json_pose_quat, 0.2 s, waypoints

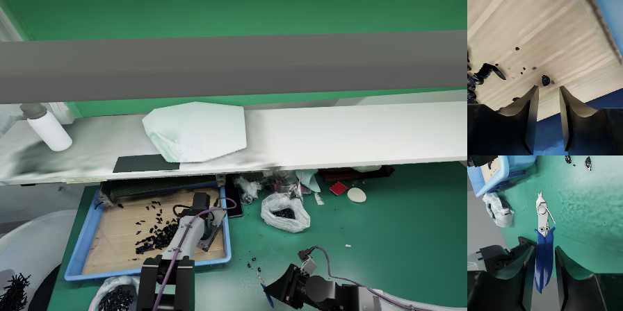R 103 -13 97, 54 64 -54, -20 -53 -82, 23. L 288 191 39, 17 -11 -98, -62 -79 -2, 24. Camera -29 120 866, 67 -9 -73, -14 -99 0
{"right": {"position": [0.103, -0.013, 0.097], "rotation": [0.431, -0.851, 0.220, -0.207], "gripper": 0.023}, "left": {"position": [0.288, 0.191, 0.039], "rotation": [0.026, 0.940, -0.326, 0.100], "gripper": 0.024}}

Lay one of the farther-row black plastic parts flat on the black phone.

{"right": {"gripper": 0.000}, "left": {"position": [0.291, 0.188, 0.041], "rotation": [0.039, 0.938, -0.325, 0.113]}}
